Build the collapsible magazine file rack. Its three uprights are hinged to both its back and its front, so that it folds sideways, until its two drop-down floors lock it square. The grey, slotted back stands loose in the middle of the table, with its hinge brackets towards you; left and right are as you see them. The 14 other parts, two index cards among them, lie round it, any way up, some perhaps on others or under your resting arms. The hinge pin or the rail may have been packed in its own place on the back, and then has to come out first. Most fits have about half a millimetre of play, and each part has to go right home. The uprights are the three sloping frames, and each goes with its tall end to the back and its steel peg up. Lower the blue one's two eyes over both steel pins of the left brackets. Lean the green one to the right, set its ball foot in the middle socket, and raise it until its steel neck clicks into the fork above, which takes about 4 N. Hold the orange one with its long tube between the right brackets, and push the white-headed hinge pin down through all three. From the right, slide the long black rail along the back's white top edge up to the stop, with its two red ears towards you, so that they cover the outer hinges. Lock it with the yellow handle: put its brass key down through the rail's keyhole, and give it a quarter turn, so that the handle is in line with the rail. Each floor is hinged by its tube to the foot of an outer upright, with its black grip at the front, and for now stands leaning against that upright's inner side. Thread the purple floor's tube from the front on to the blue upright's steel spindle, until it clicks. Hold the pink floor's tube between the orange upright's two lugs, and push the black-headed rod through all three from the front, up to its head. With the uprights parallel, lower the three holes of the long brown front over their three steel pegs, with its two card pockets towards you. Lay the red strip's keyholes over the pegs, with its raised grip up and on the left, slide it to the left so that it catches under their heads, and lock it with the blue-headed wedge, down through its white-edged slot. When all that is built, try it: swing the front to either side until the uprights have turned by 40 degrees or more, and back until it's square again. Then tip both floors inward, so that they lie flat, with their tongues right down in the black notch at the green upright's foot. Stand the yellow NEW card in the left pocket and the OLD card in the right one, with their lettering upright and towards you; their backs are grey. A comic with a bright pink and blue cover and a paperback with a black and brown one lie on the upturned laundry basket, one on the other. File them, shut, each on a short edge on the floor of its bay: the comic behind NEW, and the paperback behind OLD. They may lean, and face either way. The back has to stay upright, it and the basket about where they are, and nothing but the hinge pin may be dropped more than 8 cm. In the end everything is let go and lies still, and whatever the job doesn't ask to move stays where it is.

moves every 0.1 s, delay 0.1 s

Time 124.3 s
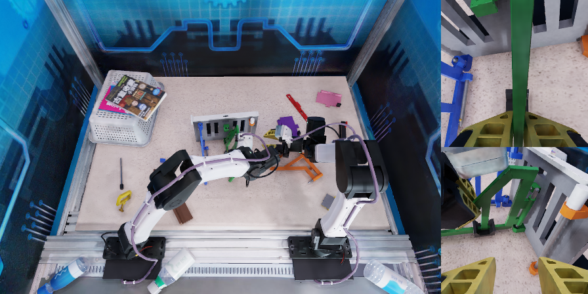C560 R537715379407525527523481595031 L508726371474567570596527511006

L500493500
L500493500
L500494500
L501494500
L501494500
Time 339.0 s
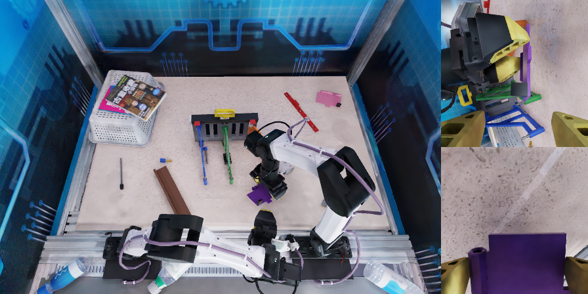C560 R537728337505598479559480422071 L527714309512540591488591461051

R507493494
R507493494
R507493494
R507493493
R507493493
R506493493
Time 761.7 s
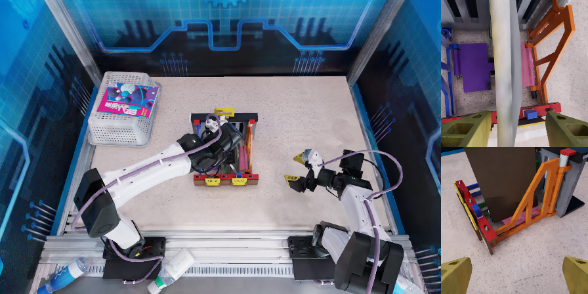C560 R555705347421537548553502585069 L501695356524583550597477493042

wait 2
L496492495
L493486490499499501500
L491479486
L491474484
L490475483
L489478483500499502500
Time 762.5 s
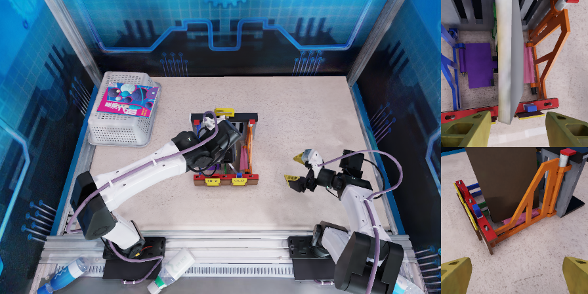C560 R555705347421537548553502585069 L498688353524583550597476493042

L487481488504499504500
L485481494507500506500
L474480510518501513500
L465477525528502519500
L452483536538503527500
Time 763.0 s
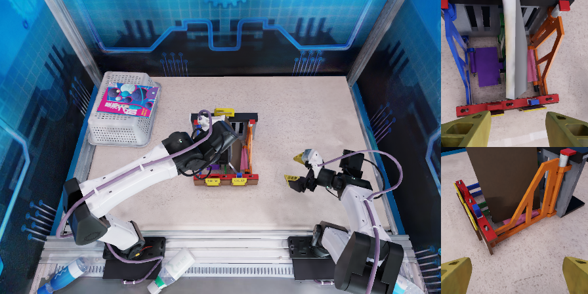C560 R555705347421537548553502585069 L493680352520578559598484488042

L445492542543502532500
L444500544542500533500
L449498544541498531500
L457495539537498527493
L461494535534497525493
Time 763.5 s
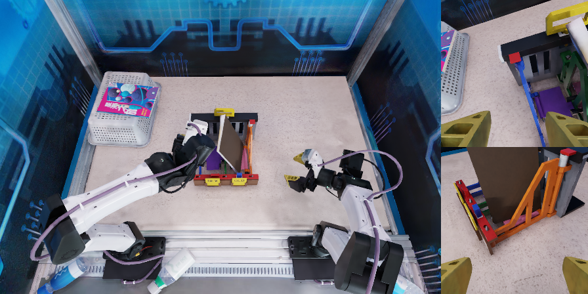C560 R555705347421537548553502585069 L471687364498550587594529485039

L465492531530496523500
L467491528528496522500
L469489525525496521500
L470490522524496521500
L470493521521495523500
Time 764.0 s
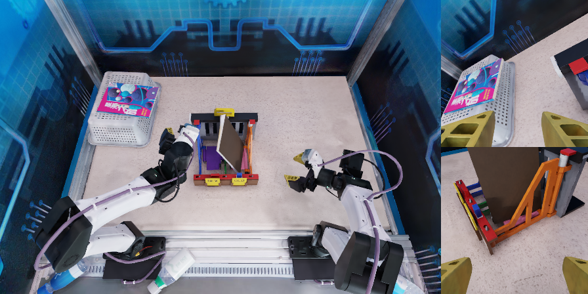C560 R555705347421537548553502585069 L457691375484522596581559500035

L469495518519495524500
L466493519517493527500
L464492520515492530500
L456502525506488536500
L448511528497483540500
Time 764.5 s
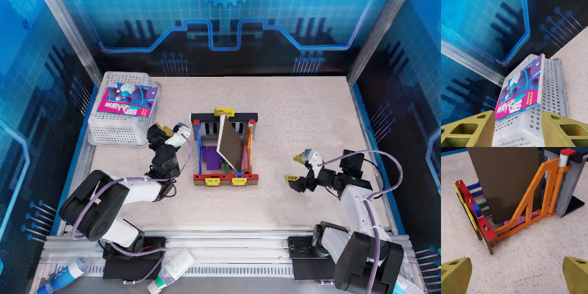C560 R555705347421537548553502585069 L437698385464502593545588516035

L447517530487479540500
L452517533481477538500
L472513531484480529500
L486517526485482522500
L499521519491489512500
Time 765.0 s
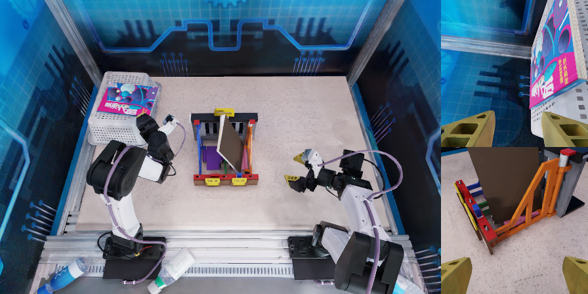C560 R555705347421537548553502585069 L423704399442499581504600504035

L505521514497494505500
L507525510
L507527509500500500500
L508526507
L508524506
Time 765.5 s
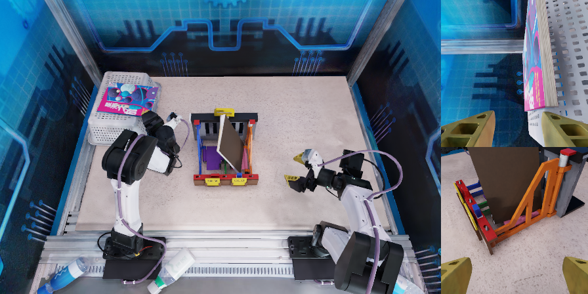C560 R555705347421537548553502585069 L424712404438501579500600499035

L507516504
L506510502
L506505500
L505504499
L505506499
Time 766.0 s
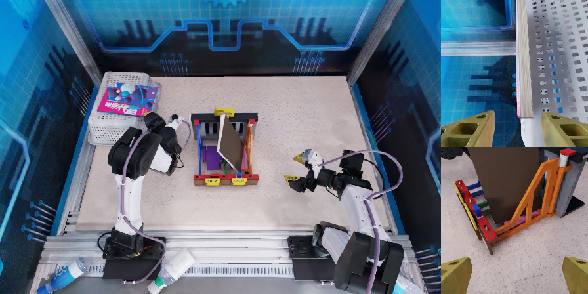C560 R555705347421537548553502585069 L424714405438500579500600500035

L505507499
L505507499
L505507499
L505507499
L505507499
L504506499
L502504499
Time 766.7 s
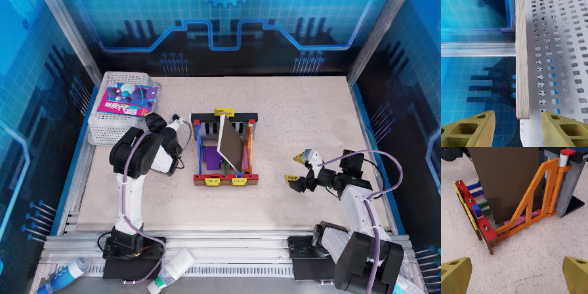C560 R555705347421537548553502585069 L426716405439500580501600500035

hold
hold
hold
hold
hold
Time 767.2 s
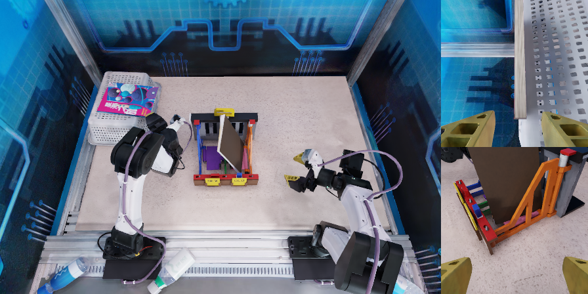C560 R555705347421537548553502585069 L426716405439500580501600501035

hold
hold
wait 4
L497500503
L494500507
L491500511
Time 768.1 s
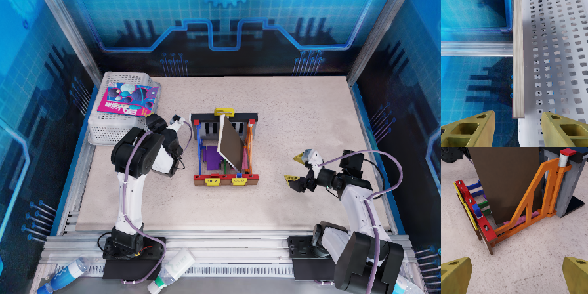C560 R555705347421537548553502585069 L426716405439499579502600502035

L491500514
L488501515
L487503516497501501500
L489505516496502501500
L490506517496503501500
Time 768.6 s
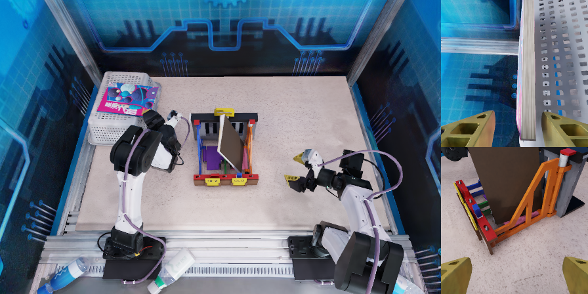C560 R555705347421537548553502585069 L422714409437498578503600505035

L490507517496503502500
L489507517495503502500
L492507513495503502500
L496506509495503502500
L499506506496503501500
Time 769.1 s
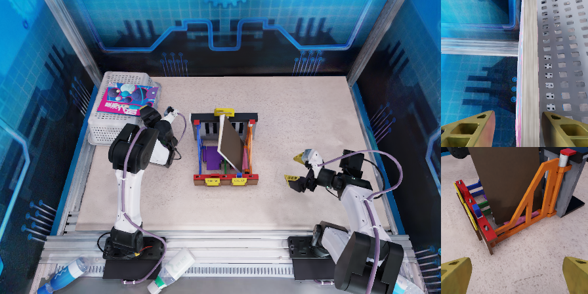C560 R555705347421537548553502585069 L419714413437498578502600505035

L499506506496503501500
L499505505496503501500
L499505505496503501500
L499505505496503501500
L499504505497503501500
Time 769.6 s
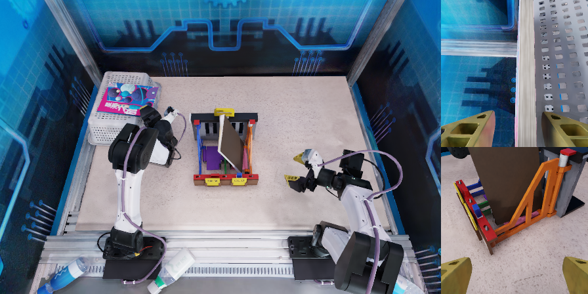C560 R555705347421537548553502585069 L419715413437499578502600504035

L499504505497503501500
L498504505497502501500
L498504505497502501500
L498504505497502501500
L498504504497502501500
L498504504497502501500
L498504504497502501500
L498504504497502501500
L498504504497502501500
L498504504497502501500
L498503503498502501500
L499501502
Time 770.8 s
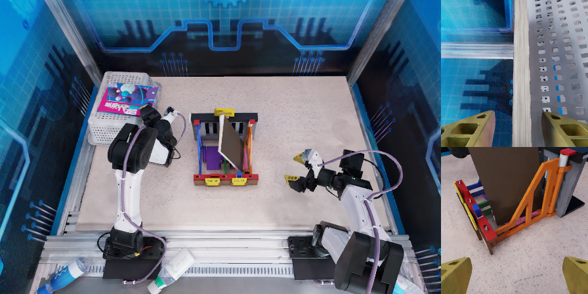C560 R555705347421537548553502585069 L419716414439500579502600502035

hold
hold
hold
hold
hold
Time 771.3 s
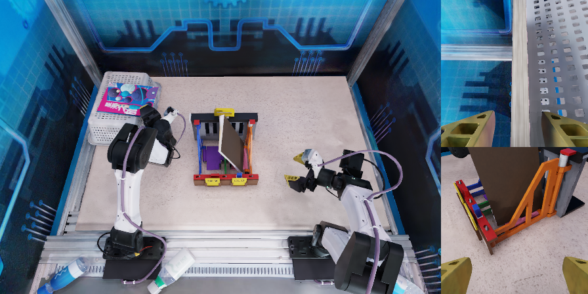C560 R555705347421537548553502585069 L419716414439500580502600502035

hold
hold
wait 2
L500501500499500501466
L500501500499500501466
L500500500499499500486
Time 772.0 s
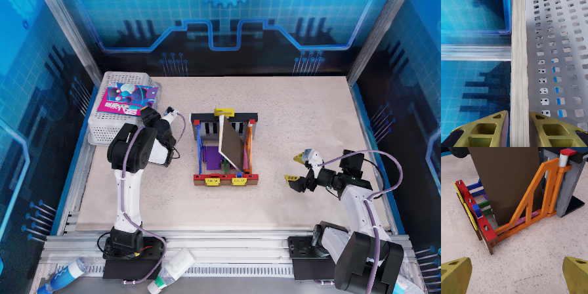C560 R555705347421537548553502585069 L419715414439500580501600502010

L500501500499499500491
L500501500499499500491
L500501500499500500491
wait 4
L500493500
L500484500
L500475499
L501468498
L501461496
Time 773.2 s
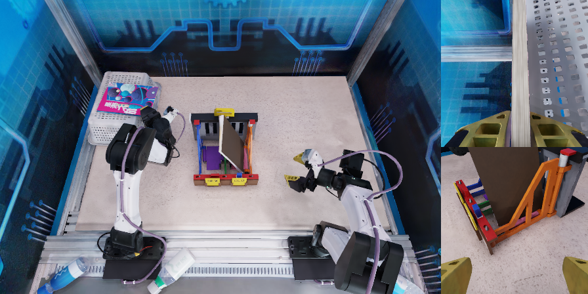C560 R555705347421537548553502585069 L419714414439503579500600496010

L502455495504500499491
L502450494506499499491
L502445493509499498491
L503450494510500498491
L503457495511500498491
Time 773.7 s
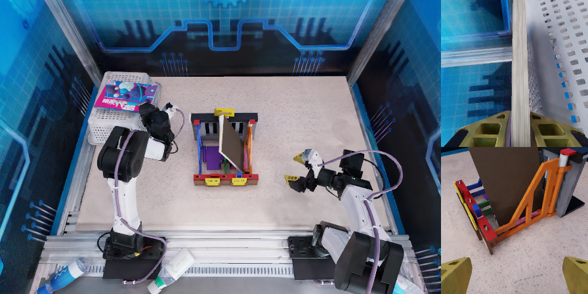C560 R555705347421537548553502585069 L419707414439506579499600491010

L503465495511500498491
L503468496510500498491
L503467496511500498491
L504467496511500498491
L504466496512500497491
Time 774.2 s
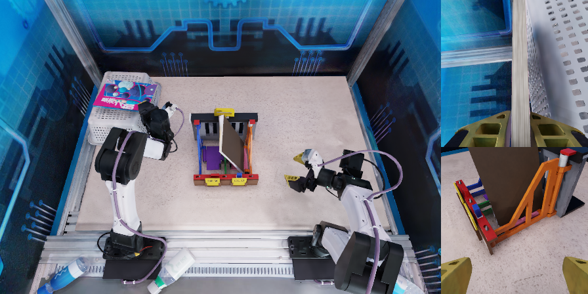C560 R555705347421537548553502585069 L419707413439508579499599490010

L503465496512500497491
L503465496513500497491
L503464496513500497491
L503464496513500497491
L503464496513500497491
L504464496513500497491
L504464496513500497491
L504464496513500497491
L503464496513500497491
L503464496513500497491
